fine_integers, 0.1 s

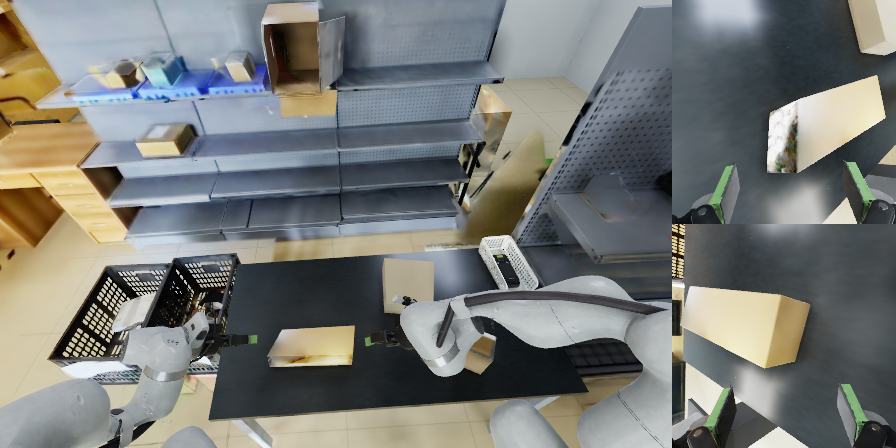R 357 -56 128, 20 64 -74, 17 -77 -62, 87. L 385 352 140, 32 -66 -68, -27 -75 61, 88. Camera -49 57 1103, 69 0 -72, -4 -100 -4
35701,-5552,12796,-24247,-1190,-3209,8707,38547,35217,13980,23677,-1891,5211,8760

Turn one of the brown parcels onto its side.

35926,-4262,12757,-23534,-1288,-3180,8708,39021,34996,13339,23241,-2099,5143,8760
